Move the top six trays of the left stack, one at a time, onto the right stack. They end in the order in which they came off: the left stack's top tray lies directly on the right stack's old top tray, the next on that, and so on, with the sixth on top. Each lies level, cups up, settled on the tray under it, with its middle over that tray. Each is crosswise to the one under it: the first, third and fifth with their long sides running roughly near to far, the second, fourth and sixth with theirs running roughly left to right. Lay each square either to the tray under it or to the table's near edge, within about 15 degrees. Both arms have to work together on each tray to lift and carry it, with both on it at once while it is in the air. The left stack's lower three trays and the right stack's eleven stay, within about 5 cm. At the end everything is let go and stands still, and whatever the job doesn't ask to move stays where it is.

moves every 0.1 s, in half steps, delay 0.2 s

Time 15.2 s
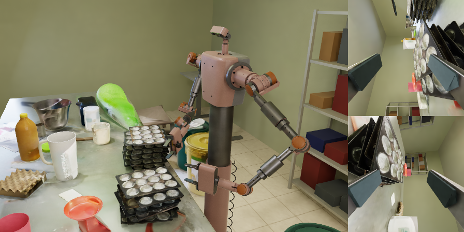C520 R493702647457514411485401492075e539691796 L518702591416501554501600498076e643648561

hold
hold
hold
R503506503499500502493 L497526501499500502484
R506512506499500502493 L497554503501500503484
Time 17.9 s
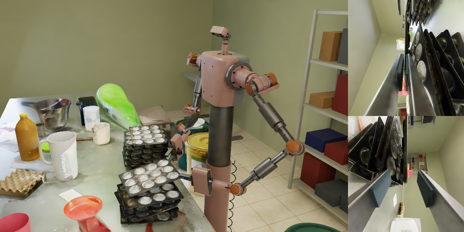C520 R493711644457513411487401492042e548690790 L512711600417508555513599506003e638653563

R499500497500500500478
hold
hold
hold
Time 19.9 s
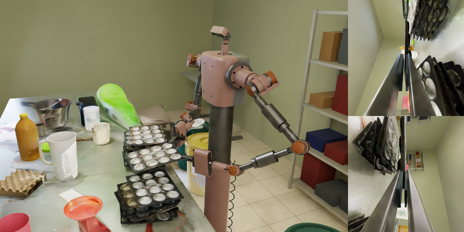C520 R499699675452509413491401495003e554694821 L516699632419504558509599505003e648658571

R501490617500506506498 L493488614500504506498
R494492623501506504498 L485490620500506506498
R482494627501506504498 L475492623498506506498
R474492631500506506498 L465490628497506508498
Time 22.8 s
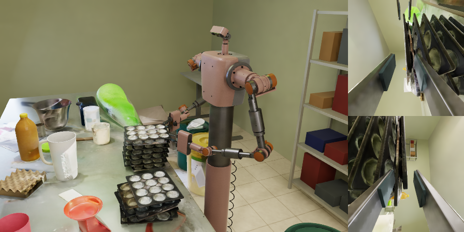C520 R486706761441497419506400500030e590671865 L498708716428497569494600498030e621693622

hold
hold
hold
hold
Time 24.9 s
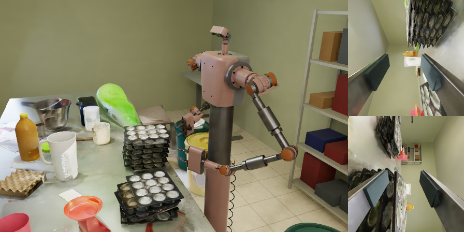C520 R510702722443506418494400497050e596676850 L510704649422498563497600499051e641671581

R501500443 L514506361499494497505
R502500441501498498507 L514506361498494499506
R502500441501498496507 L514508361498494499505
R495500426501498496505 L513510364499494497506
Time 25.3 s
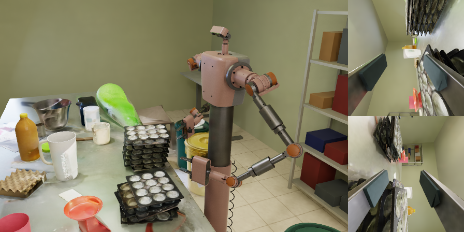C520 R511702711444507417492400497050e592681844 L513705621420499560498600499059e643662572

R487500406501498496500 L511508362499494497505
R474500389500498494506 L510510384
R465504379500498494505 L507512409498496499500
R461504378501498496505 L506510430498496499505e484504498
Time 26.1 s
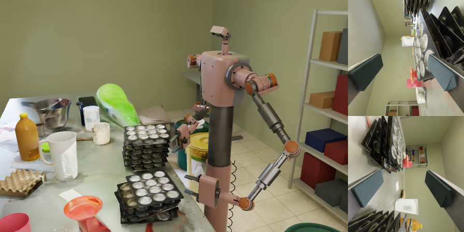C520 R501705672447514417484401494068e568692812 L518709577416501555500600498073e636655564

R474500425e445490434 L503508469
R486498461 L502504484
R496500488 L500502494
hold
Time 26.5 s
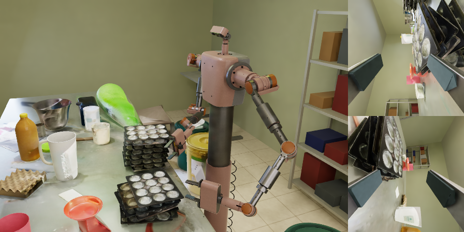C520 R494706651448516416481402493073e556691793 L518710568415501553500600498073e632656563

hold
hold
R499508497501500498495 L499522504500500500485
R499516497498500499495 L496544505500500500485
R497528497500500500486 L492564510502500501469
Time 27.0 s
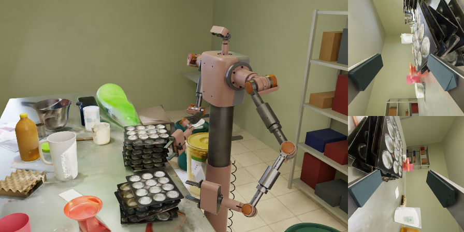C520 R494706650448516416481402493072e556690792 L518711567415501553500600499068e631657564

R497532497500500500487e520494486 L488572510501500503473
R497528497500500500487 L477552517501500503485
R497526497500500500490 L465526521502500501492
R496522499500502500490 L465506521
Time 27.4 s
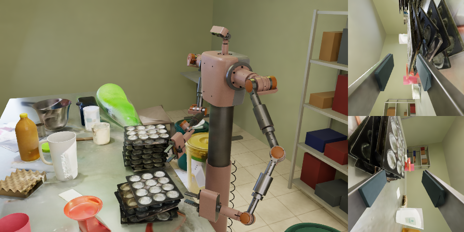C520 R493710649448516416481402493058e558690790 L518722569415500553499600499036e623664569

R498520499500502500492 L467502520
R498512499 L483500511500500500471
R498504499 L494498504500500500471
L500500500500500500490
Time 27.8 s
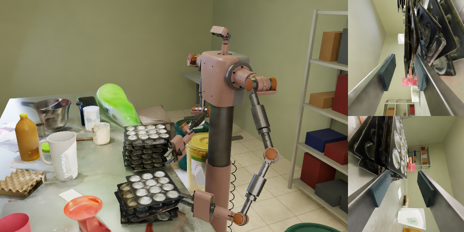C520 R493715649448516416481402493042e563688787 L511725573415499553499600500019e617667571

hold
hold
hold
L498490499502500494498
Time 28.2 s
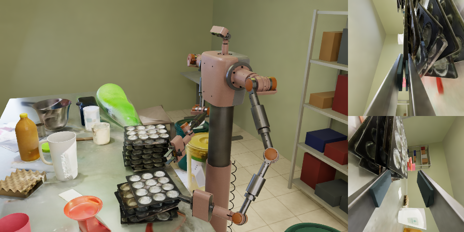C520 R493715649448516416481402493042e563688787 L510726574416499554499600500003e617667571

L497480501504500489498
L501472503505500485498
L503468503505500485498
R498502495 L508466513506500483498
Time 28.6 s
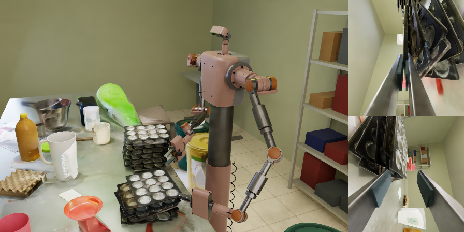C520 R493715649448515416482402493042e563688787 L510724574416502554503600501003e620665570

R495502490e473502499 L513466524507500481498
R485504478 L513476524505502487498
R479504465 L509486516503502492498
R477504462e420494480 L504494506
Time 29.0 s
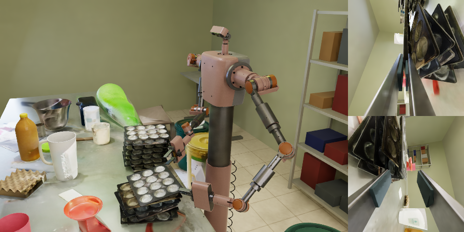C520 R492715647448515416480402495042e559688786 L511718577416511554517598505003e630656563

R481502465
R490500481501498504460
R496498492501498503460
R501500498500500500478
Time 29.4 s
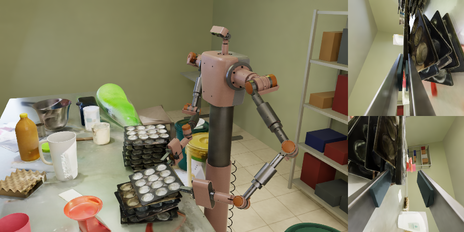C520 R488717641448515416481402494032e546687782 L512717579417513554519598506003e632654562

hold
hold
hold
hold
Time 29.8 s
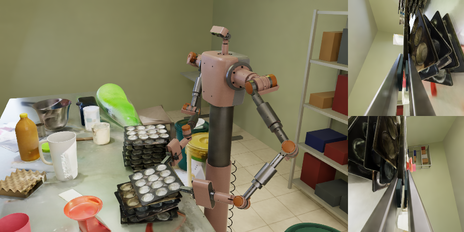C520 R488717640448516416481402494003e545687781 L512717579417513554519598506003e633653562

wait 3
R500480500 L500480500
R501460503499500502498 L499462502499500502498
R506454524e493514538 L505454521
R512454543499500502498e479520558 L511452540501500504498
R524458570499500504498 L521456571501502504498
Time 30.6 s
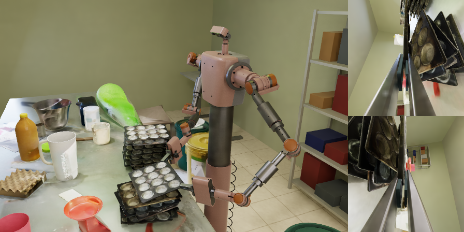C520 R488712641447515416482402494003e546688784 L512711579417512554519598506003e635651561

R531458592497502503498 L525460590499504504498
R534462601499502504498 L528458599501504504498
R534462601499502504498 L528460599
R531462603499502504498 L526460601501502504498
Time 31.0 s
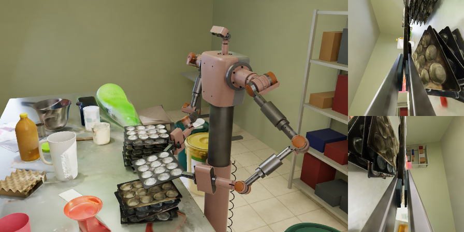C520 R492703656446513417484401494003e545692800 L516703594417510555516599505003e644647561

R529462602499502504498 L525460602501504504498
R521466607499504504498 L515466605
R514470609499504504498e536494602 L506470606501504504498
R500478619500502506498 L492478618500504506498e508556548
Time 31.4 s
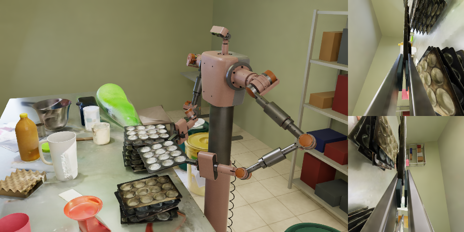C520 R498695677444511418487401495003e549694820 L521695614418508557513599504003e652648565

R488484629500502506498 L480484627500504506498e495574556
R476490634500504506498 L466486630501504509498
R469494633499504508498e543458617 L458490629501504509498
R465496634499504508498e556450609 L453492632501504509498
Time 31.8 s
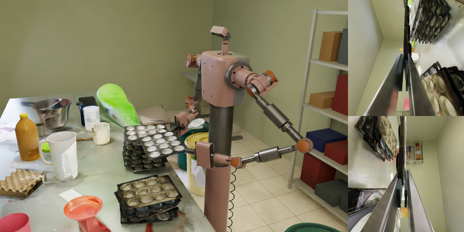C520 R498692698442509419490401496003e553692840 L519692635419506558510599504003e654656573

R465498634500504506498 L453494632502504507498
R463500633500504506498 L454496628500504506498
R463498633500504506498 L451494631500504506498
R455502631502506507498 L446496627500504506498
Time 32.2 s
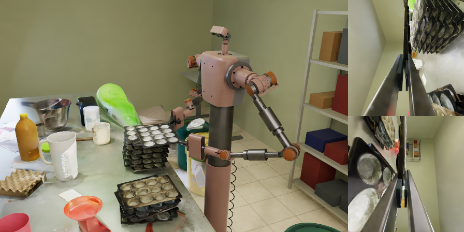C520 R491690725440505420496400497003e563682863 L511691661421502561505600503003e645673586

R442504632502508507498 L442500621500504506498
R443508618501508504498e543476498 L437500611502504507498
R439508604499506504498 L434500602502504507498
R451506578 L445502576
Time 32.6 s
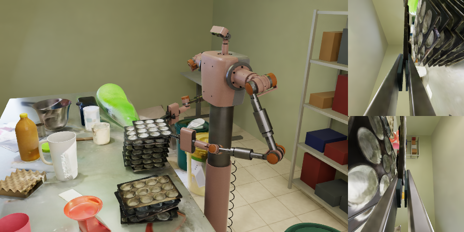C520 R481690754437501422500400498003e591672862 L498692689422498563500600502003e630687603

R460504558499502504498 L456500557501502504498
R477502530 L477500528
R493500508 L492498510
L499496502
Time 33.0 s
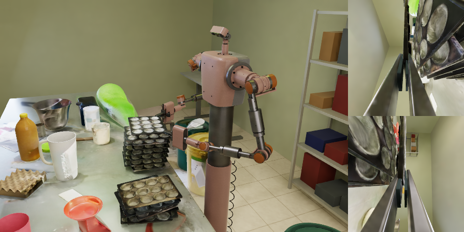C520 R473691767436500423503400498003e591671864 L489693702423497564497600502003e619692615

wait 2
R499514502 L501514503
R499528502 L499530502
R500538500502500501498 L500542500
R499542497 L500546500
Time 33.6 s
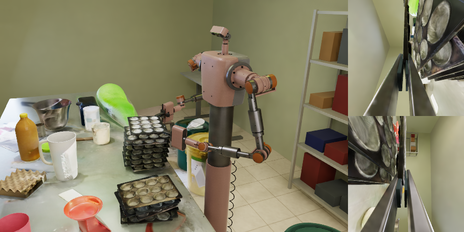C520 R472693768436499423504400498003e591672862 L488695704424496564496600502003e618692616

R498536499 L500538500501500503498
R500526500 L499530502
R500514500499500502528 L501516503500500500528
R500504500499500502528 L502506501500500500528
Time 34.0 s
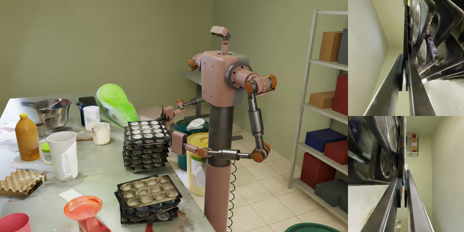C520 R472701768436500423504400497003e591674858 L488703703424495565496600503003e618693619

R500502500500500500513 L500502500500500500514
hold
hold
hold
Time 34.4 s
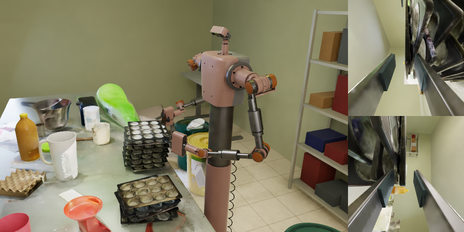C520 R472701768436498423505400498030e592674857 L488703704424494565495600504030e618693620

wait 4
R516500521 L519502481
R534500542 L540504465
R562498529 L544500450
R582494508501500496500 L537494439
R606486470500496494506 L527488418498498499505
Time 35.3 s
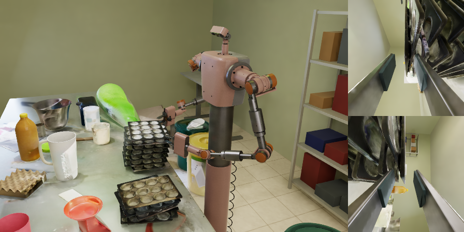C520 R477701773436499423506400497030e596671857 L493704700424494565495600503030e622692616

R620484443500494494506 L522486404498498499505
R606492406498494493507 L524496385498498499507
R581502387498494493505 L526504375496498499506
R560504368500494494507e509512463 L527512365497498497508
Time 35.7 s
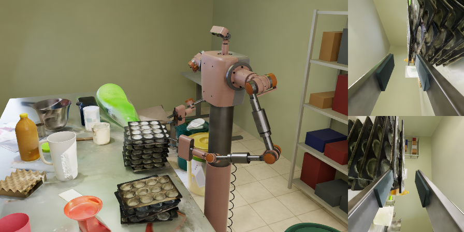C520 R497699765438501422502400497037e610662855 L498701683423495564495600502036e630687604

R549508363501494492506e491526465 L528514363499498497506
R544508359498492493507 L528518363496498499507
R545508357498492493505 L527520361496498499505
R540510357500492494507 L528518363497498497507
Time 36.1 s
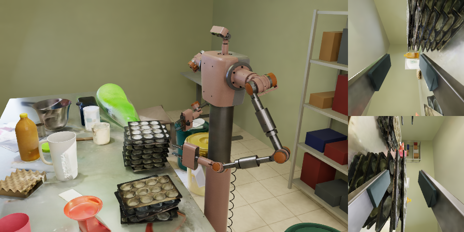C520 R510701739442504419498400496047e613664846 L504703656423496563496600502048e636677588

R539508357500492494506 L528518363497496497506
R525508360500494494507 L525518371498496499507e511462464
R512508360500494494505e402576460 L524520375498498499505
R492510361499494496506e332602478 L524522381496498499506
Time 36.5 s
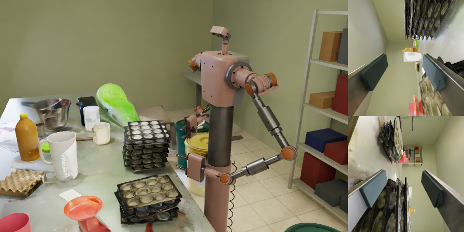C520 R517703711446508416492400496058e606673835 L509706628421498562497600501058e639668577

R483510364502490501500 L521520387
R473514367503490499505 L519520392499498497505
R467512367499492496500 L519520394
R466510369499494496505e425512382 L518520396498498499506
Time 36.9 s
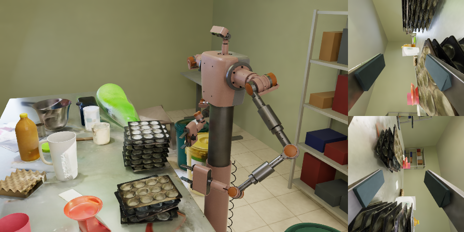C520 R515706683449511415488401495067e578689825 L514711605421499561498600500067e638662570

R463510372499496496500 L518520396496498499505
R470508394 L515514416
R478504418499496497500e457490423 L510512436
R488502457e462496465 L505506468
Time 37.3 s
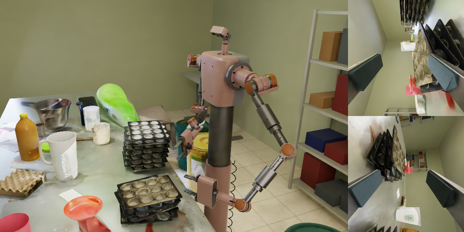C520 R509710661452513413485401494072e563693806 L518714586420500560499600499074e634660567

R495500485 L500502487
hold
hold
hold
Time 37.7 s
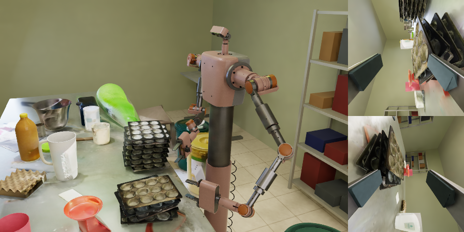C520 R505709650454512412484401495072e558691796 L519715577420501559500600498074e630659566

hold
R500508500502500501495 L499522504502500501484
R501514498502500501495 L495544507502500501484
R501520496500502500487 L490564509502500501469
R504524495500502500488 L485572512504500501473
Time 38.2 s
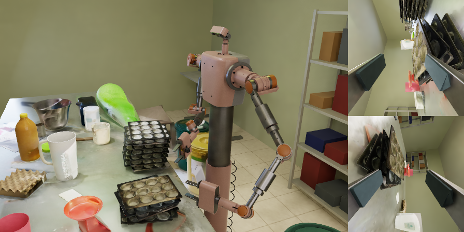C520 R505710650454512412484401494070e558691796 L519716578420500560499600499064e629660566

R503526497502500501486e482502498 L476550519502500501485
R504522495504500501490e451508506 L465524526502500501492
R499516496504500506490 L466506524
R501514496501500503493 L469502521
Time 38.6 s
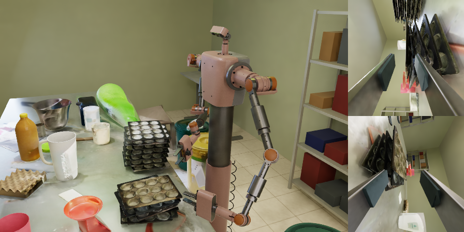C520 R507715649454513412482402495051e563690793 L517729581420499560500600501032e617669573

R503508499 L483500513500500500471
L496498505500500500471
L500498500500500500490
hold
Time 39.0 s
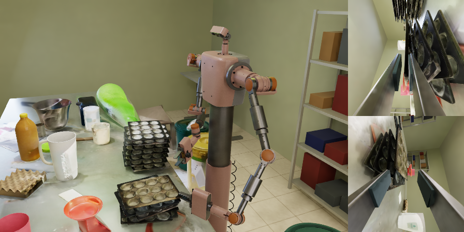C520 R507718648453513413484401493043e557691793 L511730584420498560499600501006e614670575

hold
hold
L501484503502500494498
L501468504505500487498
R499500497 L510456520505502485498
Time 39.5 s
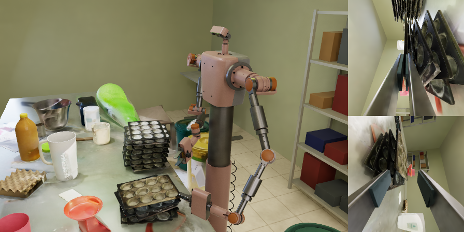C520 R507718648453513413485401493043e557691793 L511730585420499560499600501003e614670575

Re483502500 L518454534506502483498
R498500495e481502500 L527464550505502487498
R498500493 L530474558503500492498
R488502481 L529482551502500494498
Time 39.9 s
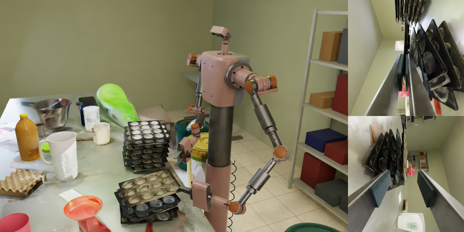C520 R506718648453514413485401493043e556691793 L512723589420505560510599504003e627663569

R482506468 L520486539
R480504461 L510490519
R480504461 L502494505
R487502476500500500460
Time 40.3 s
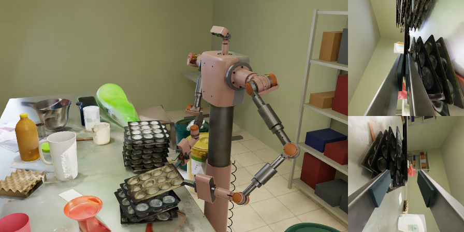C520 R504719645453514413484402493043e552690790 L517720599421509560516599507003e637659567

R494500492500500500460
R498500499500500500477
hold
hold
